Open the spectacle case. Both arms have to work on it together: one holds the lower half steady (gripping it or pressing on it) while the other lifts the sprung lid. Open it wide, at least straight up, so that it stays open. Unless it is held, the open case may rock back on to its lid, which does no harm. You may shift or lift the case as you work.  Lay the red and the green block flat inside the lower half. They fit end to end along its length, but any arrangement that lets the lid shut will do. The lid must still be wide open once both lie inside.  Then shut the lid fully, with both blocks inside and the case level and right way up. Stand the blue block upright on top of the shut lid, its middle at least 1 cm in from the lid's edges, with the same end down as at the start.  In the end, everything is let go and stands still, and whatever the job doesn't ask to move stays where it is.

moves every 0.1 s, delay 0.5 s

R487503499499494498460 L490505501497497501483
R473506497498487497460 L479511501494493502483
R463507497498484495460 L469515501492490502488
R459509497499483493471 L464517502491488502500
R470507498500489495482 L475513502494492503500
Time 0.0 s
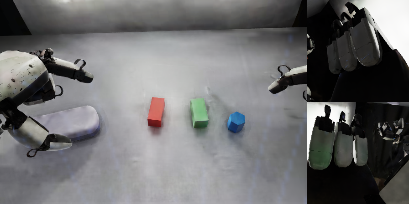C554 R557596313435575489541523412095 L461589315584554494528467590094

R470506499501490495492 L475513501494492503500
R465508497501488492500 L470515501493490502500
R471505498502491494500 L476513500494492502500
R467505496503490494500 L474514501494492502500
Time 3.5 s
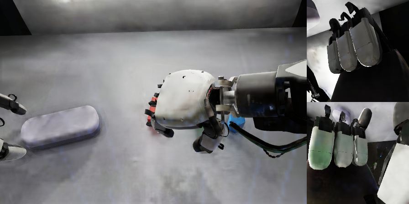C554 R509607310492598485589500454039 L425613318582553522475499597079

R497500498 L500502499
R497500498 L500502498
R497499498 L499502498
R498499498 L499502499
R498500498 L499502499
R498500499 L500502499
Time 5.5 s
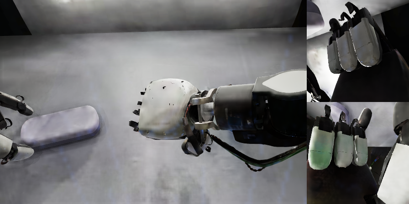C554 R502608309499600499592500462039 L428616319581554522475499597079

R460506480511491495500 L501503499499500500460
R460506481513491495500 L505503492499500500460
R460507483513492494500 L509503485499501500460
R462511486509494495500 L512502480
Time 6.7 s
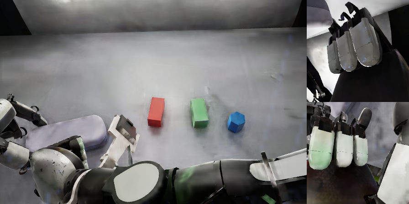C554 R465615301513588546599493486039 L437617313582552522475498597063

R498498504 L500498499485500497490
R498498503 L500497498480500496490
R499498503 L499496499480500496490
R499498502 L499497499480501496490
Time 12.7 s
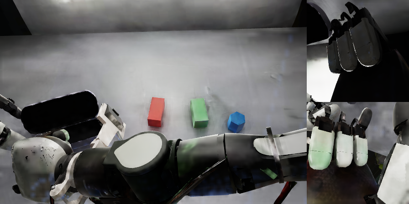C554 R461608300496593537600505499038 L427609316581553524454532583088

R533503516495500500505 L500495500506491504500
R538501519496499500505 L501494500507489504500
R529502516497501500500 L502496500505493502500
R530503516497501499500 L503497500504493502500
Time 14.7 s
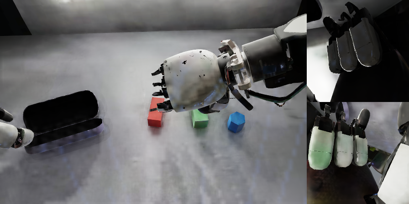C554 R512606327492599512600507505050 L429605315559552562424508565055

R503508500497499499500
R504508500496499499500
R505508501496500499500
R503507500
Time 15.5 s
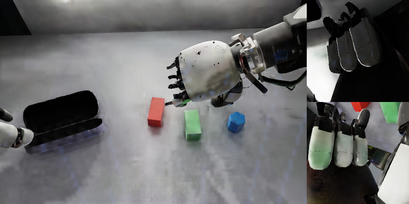C554 R519608331495600505600505506050 L429605315559552562424508565055

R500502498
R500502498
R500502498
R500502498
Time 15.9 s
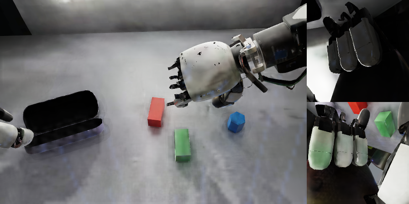C554 R519609332496600504600504506050 L429605315559552562424508565055

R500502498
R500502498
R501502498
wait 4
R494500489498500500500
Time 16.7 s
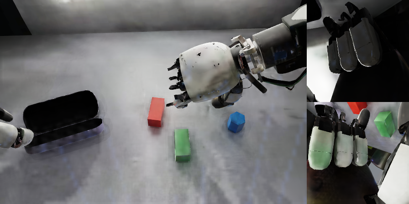C554 R519610332496600504600504506050 L429605315559552562424508565055

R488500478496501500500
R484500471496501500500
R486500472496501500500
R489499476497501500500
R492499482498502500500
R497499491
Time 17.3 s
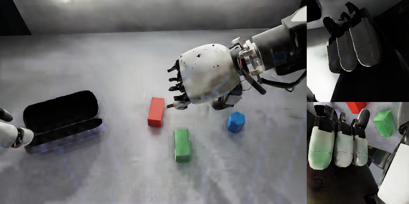C554 R518610330496600502600504504050 L429605315559552562424508565055

R497500493499501500500
R497500492498501499500
R497500492
R496500492
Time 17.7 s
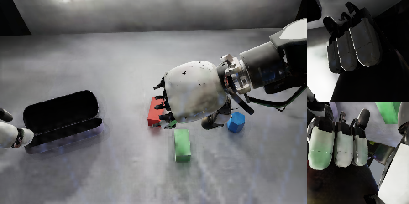C554 R512610319496600496600504504050 L429605315559552562424508565055

R496499494499501500500
R497500494
R497500494
R498500495
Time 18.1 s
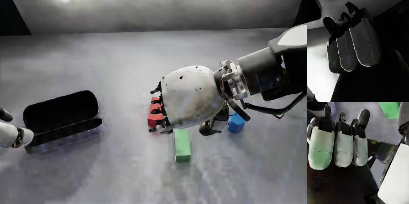C554 R511610316496600494600504501050 L429605315559552562424508565055

R500500498
hold
hold
hold
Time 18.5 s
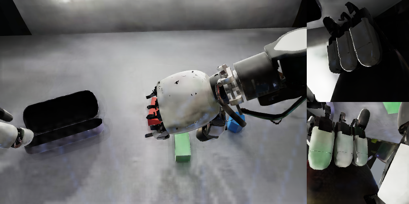C554 R509610313496600493600504501050 L429605315559552562424508565055

hold
R501508500499500499500 L498509499500496501500
R501516500498500498500 L496518499500493501500
R501519500498500497500 L501524494499495500500
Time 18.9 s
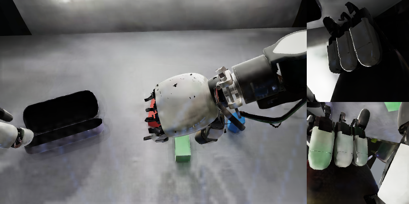C554 R509610312496600493600504501050 L429605315559552562424508565055

R498517499498500498500 L506524488
R497512498 L507522485
R497510498499500499500 L507520484
R498505499499500499460 L506517487
R498502500499499500460 L505514490
R497489500501499502468 L503508495
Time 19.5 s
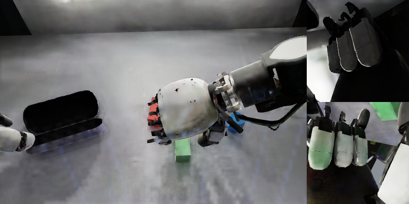C554 R510615313499600491600501500050 L427610315554553566420506560055

R496480500502499503484 L503504497
R496478500502500503484 L502502498
R496480502503502503485 L501502498
R496484502502503502490 L501502499
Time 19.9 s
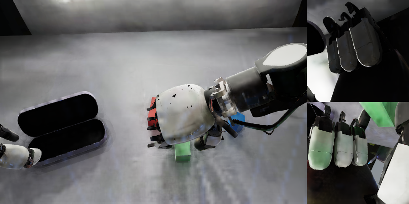C554 R510618312500599489600500500036 L429616310553553566420507559055

R496486501501503502490 L501502499
R496488502502502502490 L502502498
R496490501 L502502498
R496491501501502501490 L502502498
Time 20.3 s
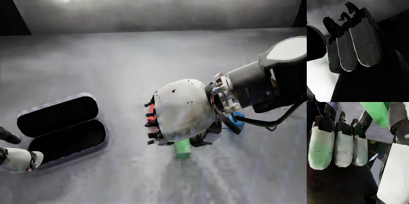C554 R509613312498600491600502500028 L429617310553553566420506560055

R496490501 L501502499
R496490501501502501490 L501502499
R497493501 L501501499
R498496501 L502502498
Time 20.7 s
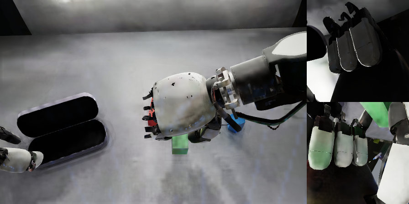C554 R508609312496600493600504497028 L429617310553553566420506560055

R499498501 L501502498
R499498501 L501502499
R499498501 L501501499
R499498501 L502502498
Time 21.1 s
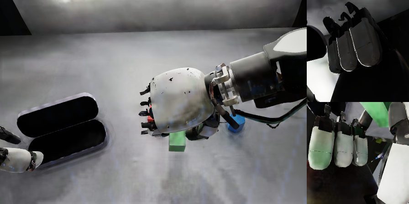C554 R506606312495600494600505495028 L429617310553553566420506560055

R499498501 L502502498
L501501499
hold
L501502499
L501502499
L501502499
L501501498
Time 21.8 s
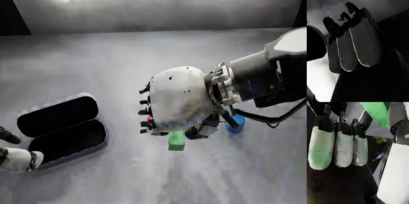C554 R506606312494600494600505495028 L429617310553552566420506560055

L502502498
L501502499
hold
L501502498
L502502498
L502502498
L501502499
L501501499
L502501498
L501502498
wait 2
L501502499
R487499501500508501490 L501501499
R473499502499516501490 L502501498
R464499500498520501490 L502502498
R459499497498519501490 L501501499
R458499497497519501490
R459499498497520501490
R460499498498520501490
R459500497497520501490
R459500499500518500490
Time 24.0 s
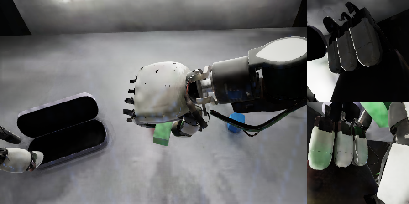C554 R498605315493600495596506473028 L429617310553552566420506560055

R459499497499519500490
R461500496498520500490
R462502496498520500490
R464505496498519499490
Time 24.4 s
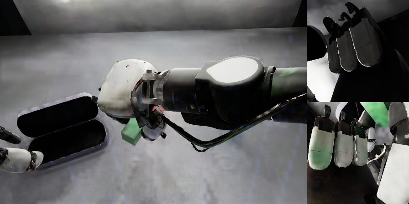C554 R485605316490599493584505445028 L429617310553552566420506560055

R465508496498519497490
R469512495499517497490
R472514495499515498490
R479518496500508499490
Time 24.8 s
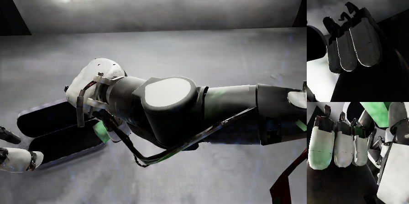C554 R473605317488599495565504424028 L429617310554553566420506560055

R486521499
R493520498
R498516500
R499509500500500499519
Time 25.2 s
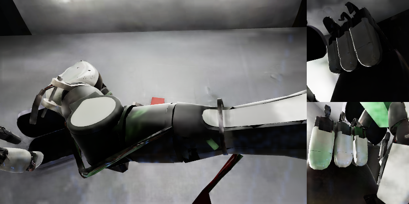C554 R463607318489599496543501410028 L429617310554553566420506560055

R500504500500500499519
R500502499500499499515
R500502499500499500508
R500502499500500500506
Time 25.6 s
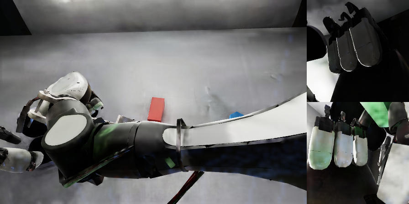C554 R458614318489599496539501408028 L429617310554553566420506560055

R500501499500500500505
R500501499500500500505
R500502499500500500505
R501493497500496501500
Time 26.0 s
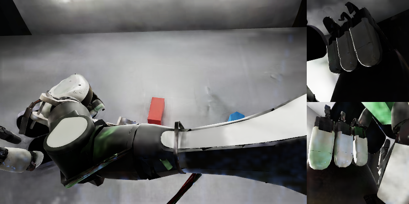C554 R458615318490599496539500408035 L429617310554553566420506560055

R501485495500492502500
R505480495500486503500
R509480496500482504500
R520483498501480504500
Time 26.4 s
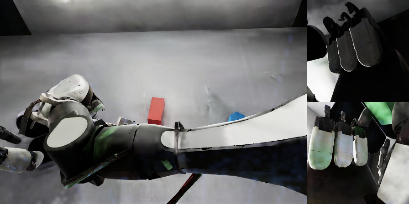C554 R458615318490599496539500408037 L429617310554553566420506560055

R529486502501481504500
R537490508502481503500
R541492514503481501500
R543498521503483500517
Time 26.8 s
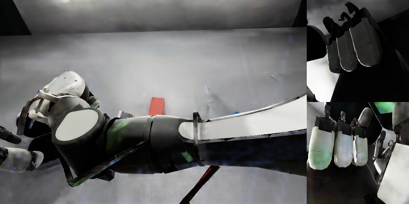C554 R458610315487599494551502414037 L429617310554553566420506560055

R542501525503484499517
R534504522503488498514
R532505521503489498509
R532506521503487499506
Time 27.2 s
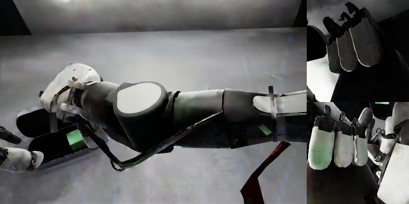C554 R465604314483598491573506432037 L429617310554553566420506560055

R526505515499489500505
R528505518501490498505
R526504518502490498500
R523504515501490499500
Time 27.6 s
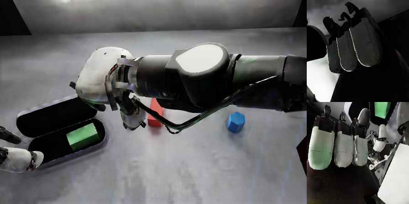C554 R478603323487599494586508450048 L429617310554553566420506560055

R519504513501492499500
R512504508501495499500
R508507504500496498500
R505509501499494498500
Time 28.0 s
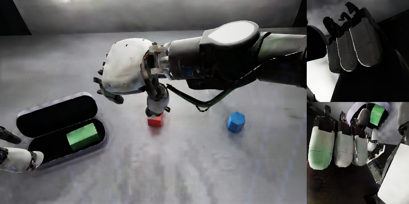C554 R487604328488599493593508464050 L429617310554553566420506560055

R503510500499493498500
R503510502499495499500
R503510502499495499500
R503510501499495499500
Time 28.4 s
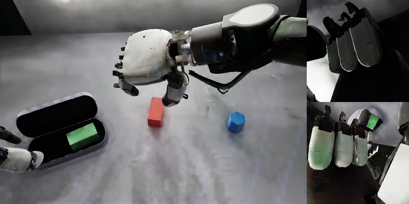C554 R494605333490599494596508472050 L429617310554553566420506560055

R503509500499495498500
R501506499500497499500
R499504499
R499503498
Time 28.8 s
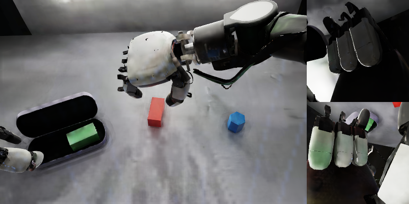C554 R496607334492599493598506479050 L429617310554553566420506560055

R499503497
R500503498
R500503498
R500503498
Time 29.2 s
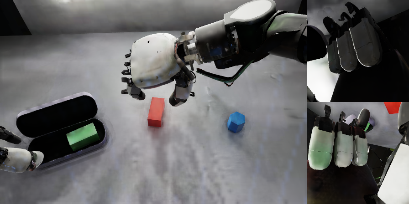C554 R497609335494600493599505484050 L429617310554553566420506560055

R500503498
R500502498
R500502498
R500502499
R500502499
R500502499
R500502498
R500502498
R500502499
R500502499
R500502499
R500502499
R500502499
R500502498
R500502498
R500502499
R500502499
R500502499
R499510498499500498500 L498494500
R499519498498501497500 L496487500
R498522497497501497500 L496485499501503501500
R498521497498501497500 L497484501504506501500
R497515498 L500488500505512502519
R498511498499501498500 L503494497505517502519
R499507498499501499460 L504498496504518502514
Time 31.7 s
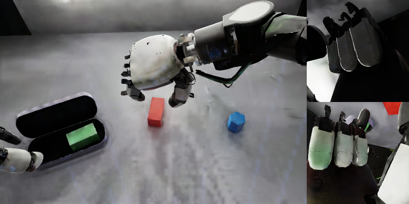C554 R497611335495600492599504484050 L429617309554554565420507560055

R499504499499500500460 L504501496503518502509
R499490498501499502468 L503504501502511501507
R498480498502498503485 L502507505502504501506
R498481498501498503485 L503505506502500499505
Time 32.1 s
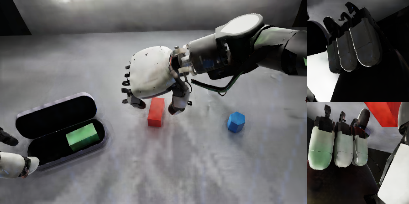C554 R497617335498599490598500482050 L430615306560553559428505569059

R498481500502501503485 L504503506
R497485498501502502490 L503501507
R497485497501502502490 L502500508503500499500
R496487499501502502490 L502500508503500499500
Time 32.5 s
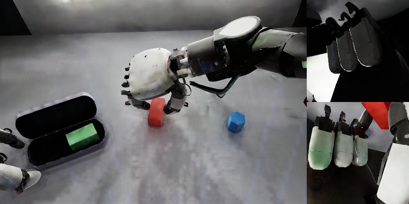C554 R496617334498599490598501483028 L431617303569554548441503581067

R497489499 L502499508
R498491499501502501490 L502498508
R498493500 L502497507
R499496500 L502498509
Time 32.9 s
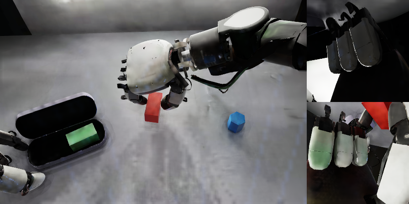C554 R495610333494599492598504482028 L432620303569554547441504581067

L502500511
L503501511
L503500508501501499483
L503500505501501499483
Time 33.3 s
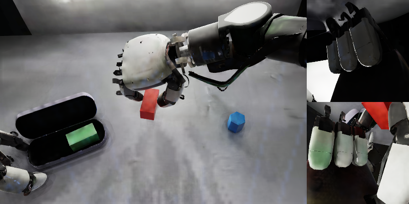C554 R493607332492599493598506480028 L432621304569554548441503581067

L503500503501501499488
L505499502501500498495
L505500502
L504500503
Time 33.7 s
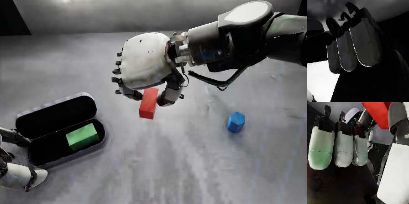C554 R493606332492599493598507480028 L432621306569554549441502581067

L504499503
L505500502
L505500502
L504500502
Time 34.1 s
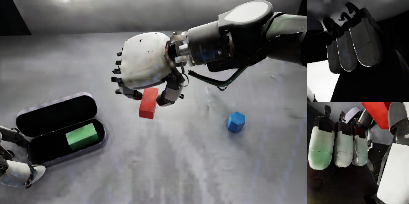C554 R493606332492599493598507480028 L431621307569554549441501581055

L505500502
L505500502
L505500502
L505499502
L504499502
R487500493499506502490 L504500503
R474500486499512502490 L504500503
R478500485498509502490 L505499502
R473500480498508502490 L505500502
R470501481497512501490 L505500502
R473502484497512501490 L504499503
R469501480498512501490 L505499502
R465501477497514501490 L505500502
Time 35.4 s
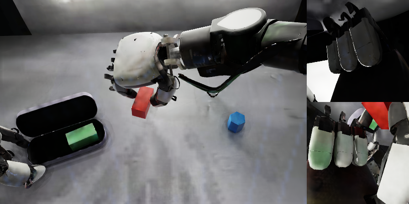C554 R488605331490599494595508470028 L431621307568553550441501581055

R470501479496512501490 L504500503
R467500479497511501490 L504499503
R466499481500513500490 L505499502
R472500485500511499490 L505500502
